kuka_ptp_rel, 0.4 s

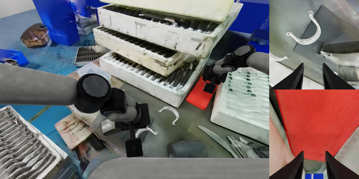R joints -49 47 -47 -72 -65 -35 -50, 600 -343 55, 33 -20 -92, 51 86 -1, 34. L joints -81 64 -101 -139 -49 -4 -53, 305 57 123, 24 -13 -96, -6 99 -14, 29. Torso joints 550. Base. Camera 66 59 541, 70 0 -72, 1 -100 0

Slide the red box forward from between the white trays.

R: PTP_REL {A1 1.43, A2 -1.34, A3 0.47, A4 1.72, A5 -2.13, A6 0.49, A7 1.49}
R: GRIP(34.8)
L: GRIP(29.6)
